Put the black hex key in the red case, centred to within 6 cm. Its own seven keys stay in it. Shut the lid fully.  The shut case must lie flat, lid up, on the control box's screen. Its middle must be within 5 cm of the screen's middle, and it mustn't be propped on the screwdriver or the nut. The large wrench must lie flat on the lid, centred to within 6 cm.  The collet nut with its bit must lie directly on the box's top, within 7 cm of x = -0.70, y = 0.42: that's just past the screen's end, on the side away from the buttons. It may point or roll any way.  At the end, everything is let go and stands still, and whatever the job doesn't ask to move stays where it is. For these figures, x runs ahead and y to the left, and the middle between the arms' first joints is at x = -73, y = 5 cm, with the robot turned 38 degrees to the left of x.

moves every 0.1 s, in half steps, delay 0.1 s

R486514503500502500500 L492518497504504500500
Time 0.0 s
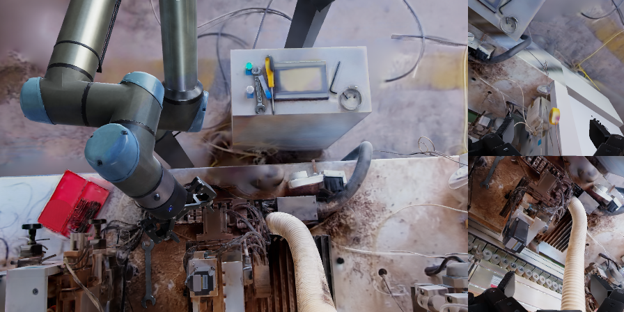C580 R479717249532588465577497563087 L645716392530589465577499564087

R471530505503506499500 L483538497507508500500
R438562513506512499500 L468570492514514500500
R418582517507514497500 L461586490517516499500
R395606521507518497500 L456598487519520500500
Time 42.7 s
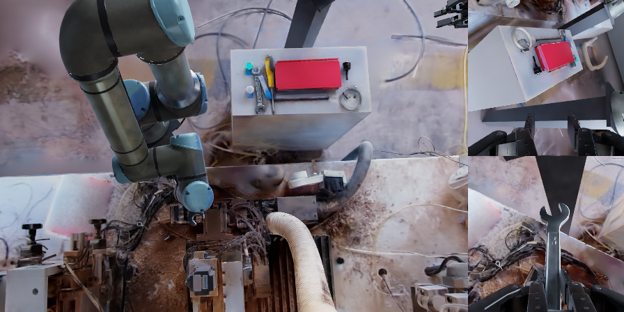C580 R462824283474595514584515553021 L662811414421561498441426533042

R614500604501474506490
R615502607501472506490
R615508610503472507490
R614510612503472507490
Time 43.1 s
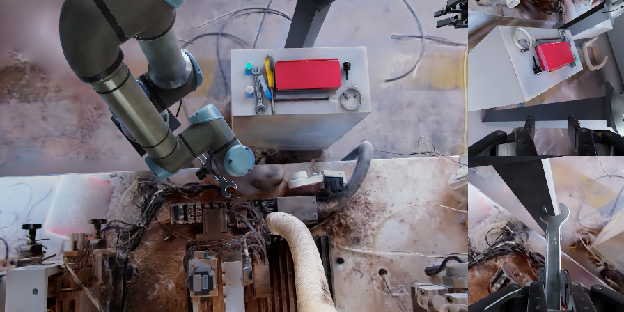C580 R483824302468594509573518566021 L662811414421561498441426533042

R612514612505472508490
R610514614505472508490
R610516614505472508490
R610516614505472508490
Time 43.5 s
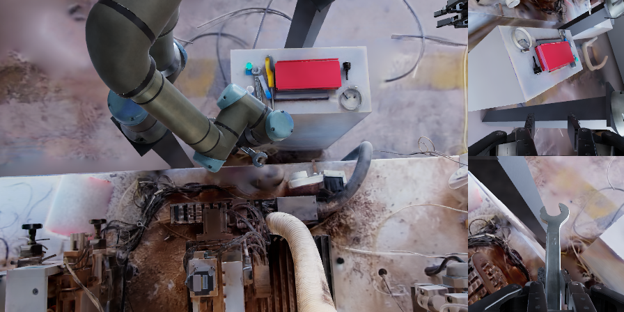C580 R503826322463593506559519578021 L662811414421561498441426533042

R609518613506470509490
R609518613508470510490
R608522614508470510490
R609522613506472509490
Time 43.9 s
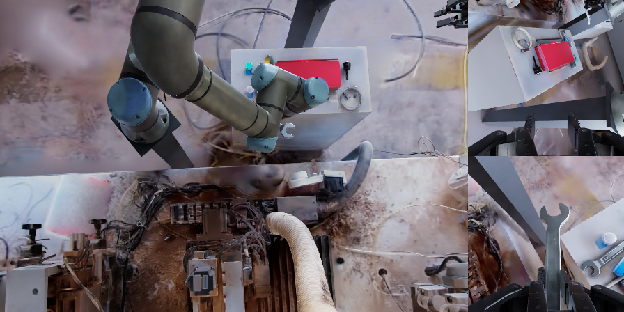C580 R523829342457590502543518589021 L662811414421561498441426533042

R608526614507470511490
R607526612507470511490
R606532613509470513490
R605532611510470514490
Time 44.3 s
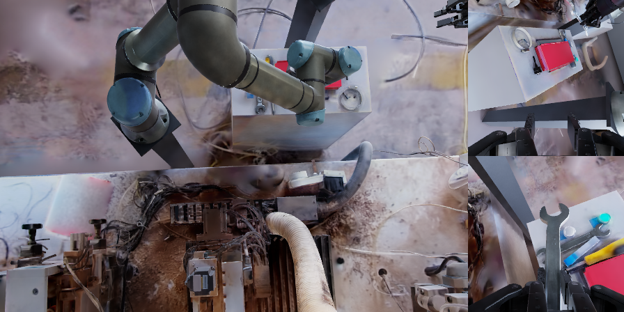C580 R543833363452587498524516596021 L662811414421561498441426533042

R600540607512468515490
R596544600512466515490
R577550581510470514490
R561548564510474514490
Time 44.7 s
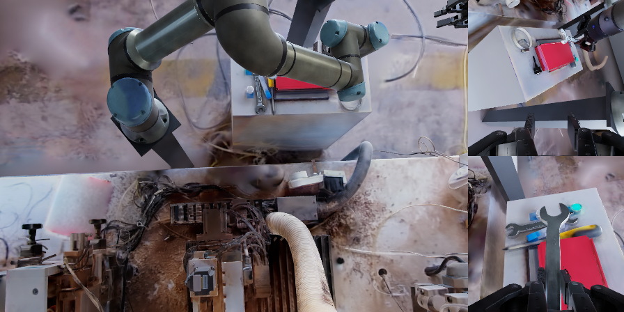C580 R561840381445583493503510599021 L662811414421561498441426533042

R534540540508482510490
R522530525507486507490
R505516510502494504490
R502508504
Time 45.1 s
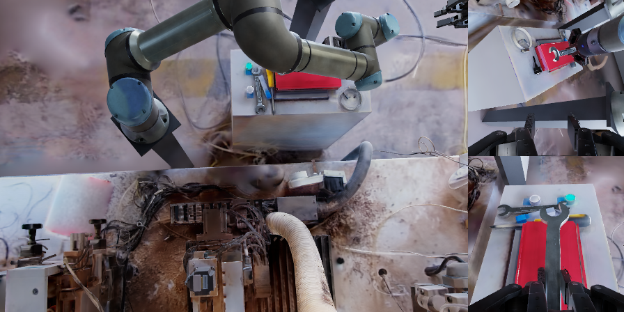C580 R566846387442581492493506600021 L662811414421561498441426533042

hold
hold
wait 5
R500514496
R498526492500502500490
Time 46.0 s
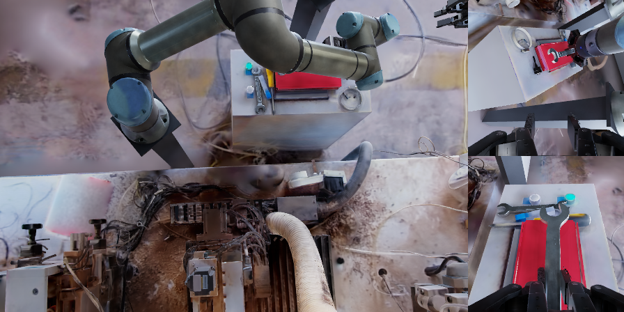C580 R566846387441581491494506600021 L662811414421561498441426533042

R499532490
R495528492
R498522496
R497518498
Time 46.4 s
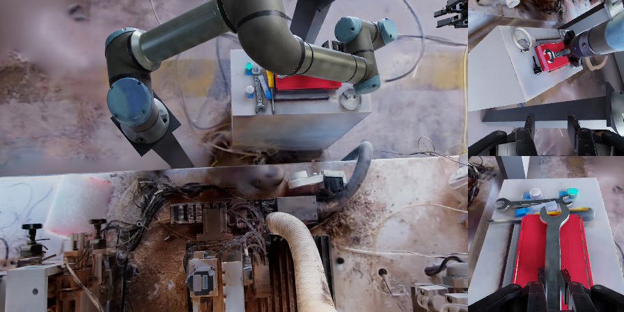C580 R566852385442581492494506600021 L662811414421561498441426533042

R498510499500502500519
R498504499500502500519
R498502499500502500519
R498502499500500500512
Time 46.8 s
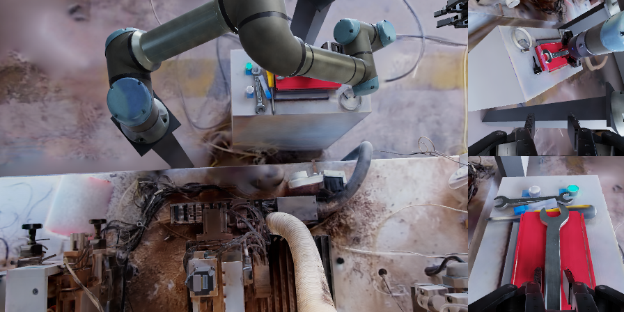C580 R566853385441581492495506600040 L662811414421561498441426533042

R512484500
R522464502
R514428497
R494406491
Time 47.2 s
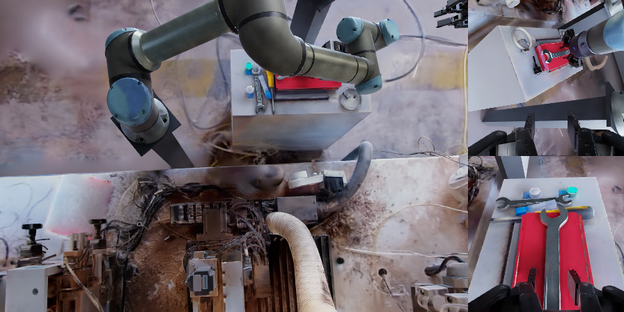C580 R568848385441580492495506600040 L662811414421561498441426533042

R455392481501500498540
R430396475500500500540
R414398472500500500540
R414400472500500500534
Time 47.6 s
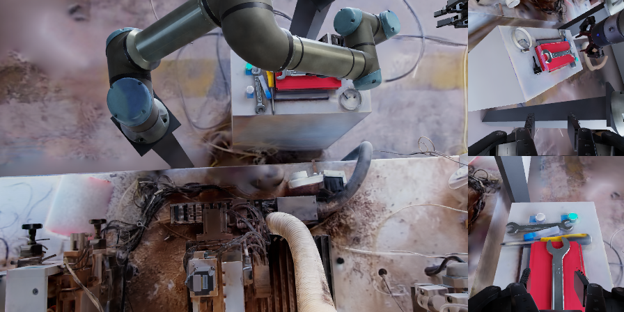C580 R557829382441580492495506600066 L662811414421561498441426533042

R417402474501500498521
R422408475500500500508
R443432481
R461454487
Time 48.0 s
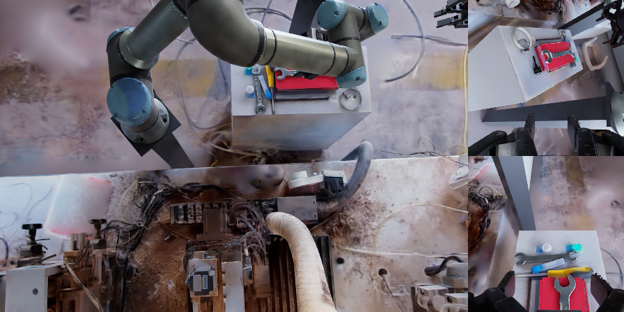C580 R543813377441580492495506600087 L662811414421561498441426533042

R484480495
R492490497
R501498498
hold
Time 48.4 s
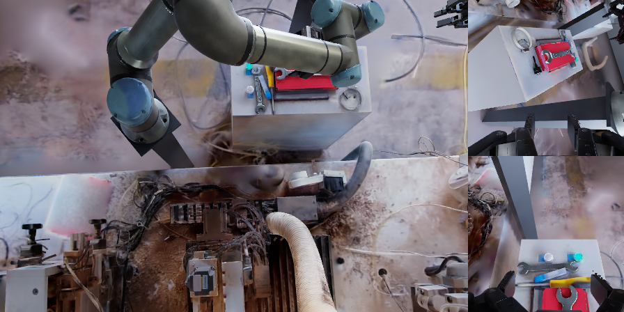C580 R541811377441580492495506600087 L662811414421561498441426533042

hold
hold
hold
hold
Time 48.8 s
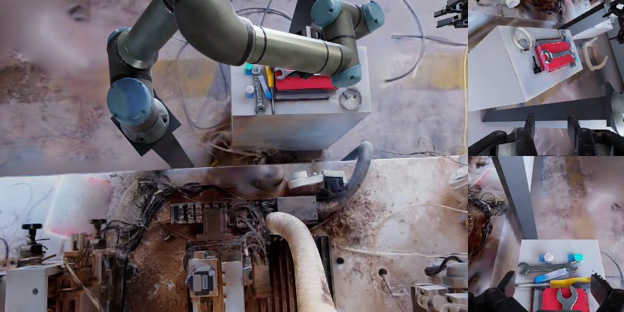C580 R541811377441580492495506600087 L662811414421561498441426533042

hold
hold
hold
hold
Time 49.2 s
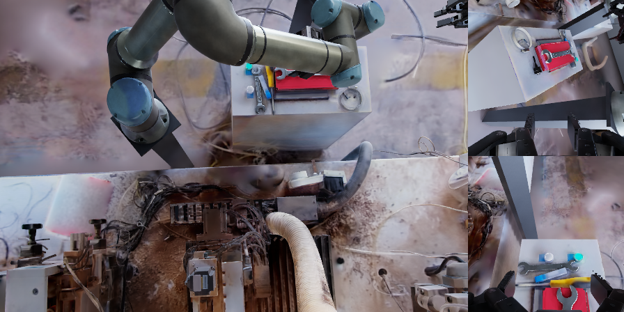C580 R541810376441580492495506600087 L662811414421561498441426533042

hold
hold
hold
hold
